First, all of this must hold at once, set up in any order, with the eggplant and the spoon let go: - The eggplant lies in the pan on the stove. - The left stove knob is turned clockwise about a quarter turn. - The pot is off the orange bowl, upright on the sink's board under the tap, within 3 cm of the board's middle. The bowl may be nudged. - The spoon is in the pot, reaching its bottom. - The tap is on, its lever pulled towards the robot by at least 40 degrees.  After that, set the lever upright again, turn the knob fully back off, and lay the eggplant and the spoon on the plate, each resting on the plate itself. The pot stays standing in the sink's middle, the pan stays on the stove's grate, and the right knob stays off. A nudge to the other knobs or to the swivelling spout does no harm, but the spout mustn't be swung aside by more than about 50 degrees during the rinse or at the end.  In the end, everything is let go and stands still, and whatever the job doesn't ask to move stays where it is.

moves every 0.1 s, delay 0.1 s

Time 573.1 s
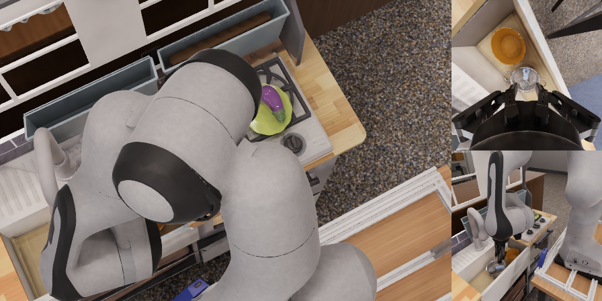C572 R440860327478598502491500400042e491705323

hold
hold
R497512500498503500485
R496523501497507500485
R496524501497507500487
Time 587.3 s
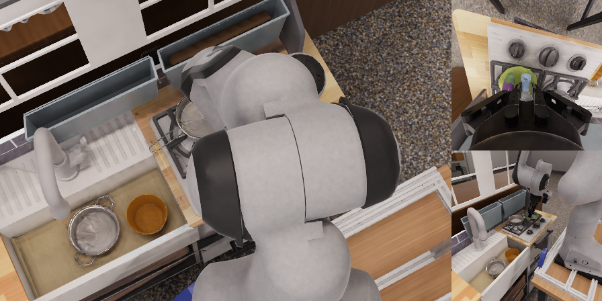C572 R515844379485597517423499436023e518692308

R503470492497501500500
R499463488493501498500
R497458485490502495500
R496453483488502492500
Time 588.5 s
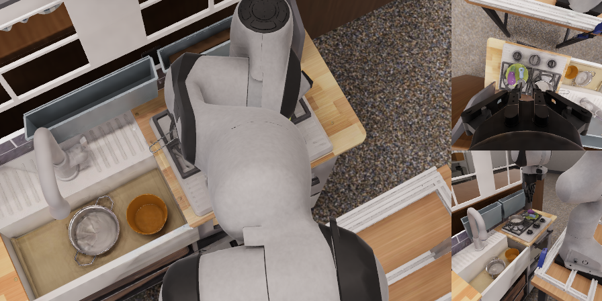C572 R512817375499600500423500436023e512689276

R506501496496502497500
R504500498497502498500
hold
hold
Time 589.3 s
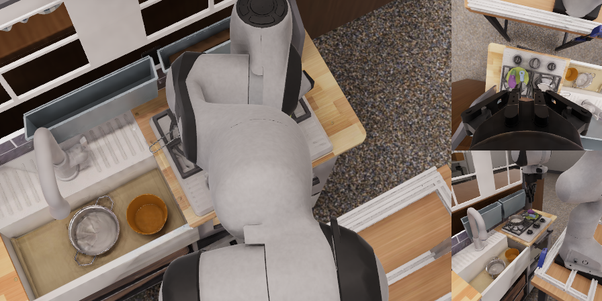C572 R513817374502600497422500437023e512689276

hold
hold
hold
hold
R500500500501500500540
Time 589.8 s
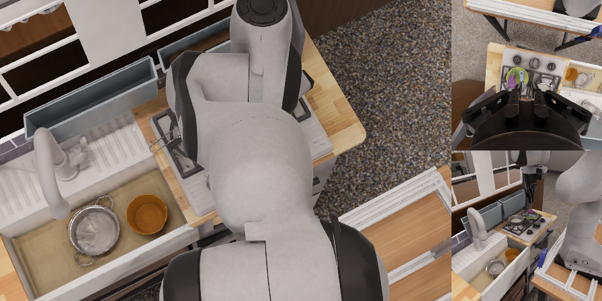C572 R513817374502600497422499437023e513689277

R500500500501500500540
R500500500501500500540
R500500500501500500540
R500500500501500500540
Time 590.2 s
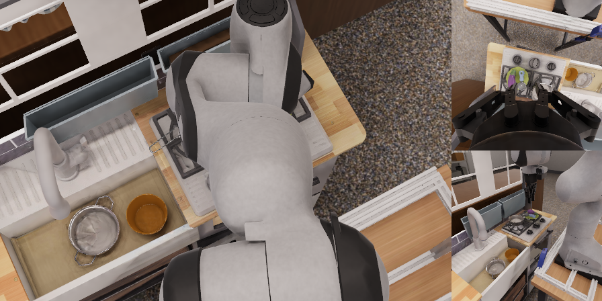C572 R513817374502600497422499437047e513689277

R500500500501500500534
R500500500501500500526
R500500500501500500517
R500500500501500500508
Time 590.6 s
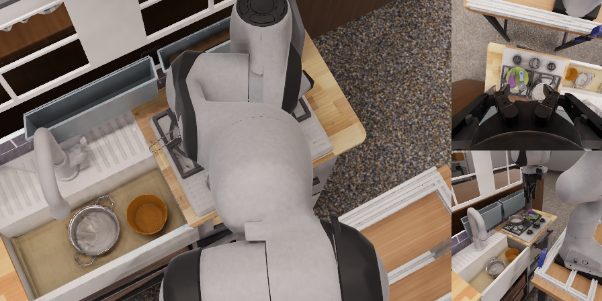C572 R513817374502600497422499437081e513689277

hold
hold
hold
hold
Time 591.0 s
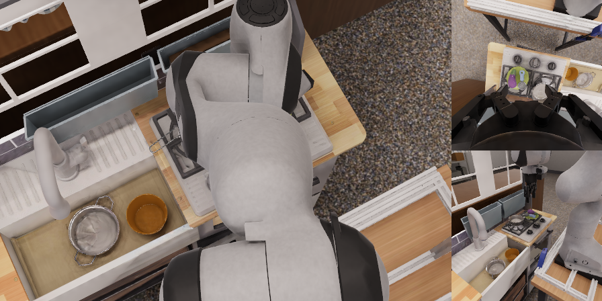C572 R513817374502600497422500437085e513689277

hold
hold
hold
hold
hold
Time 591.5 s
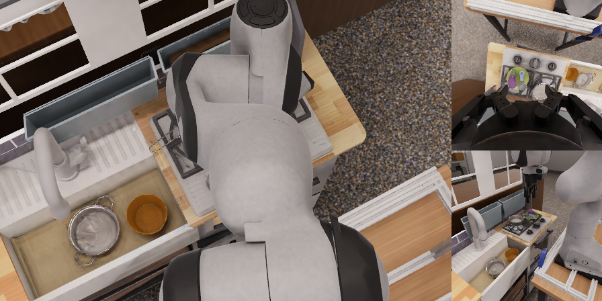C572 R513817374502600497422500437085e512689277

hold
hold
hold
hold
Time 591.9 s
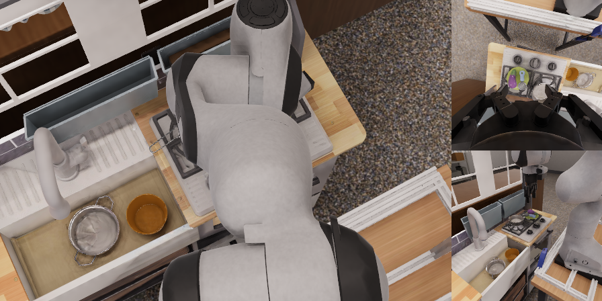C572 R513817374502600498422500437085e512689277

hold
hold
hold
hold
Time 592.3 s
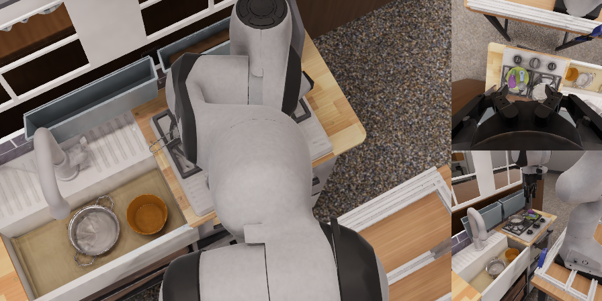C572 R513817374502600498422500437085e512689277

hold
hold
hold
hold
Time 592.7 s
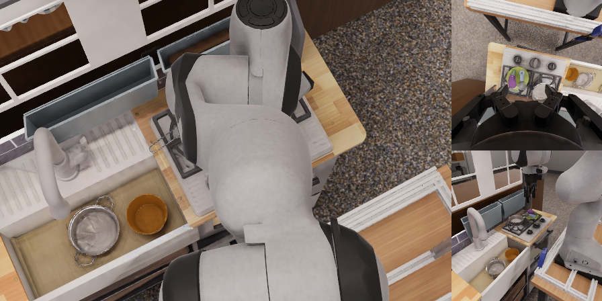C572 R513817374502600498422500437085e512689277

done
